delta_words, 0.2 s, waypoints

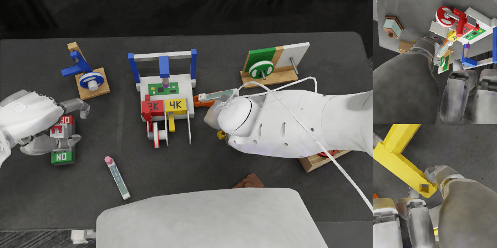R 102 788 284, 27 96 -5, 45 -18 -87, 19, tips -38 -80 197, -36 -106 195, -16 -72 106, 1 -77 95, 21 -84 84. L -221 596 232, 33 93 17, 22 -25 94, 34, tips -46 74 198, -44 117 198, -17 71 106, 1 78 96, 18 81 87. Camera 840, 0 93 37, 100 0 0

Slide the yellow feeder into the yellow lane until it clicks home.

R left 6 up 23 near 1 tipnear 9 cw 9 tipleft 4 close 17t500500500i500500500l500500500 L right 64 up 15 near 7 tipaway 1 cw 5 tipleft 5 open 1t500501500i501498499r500500500
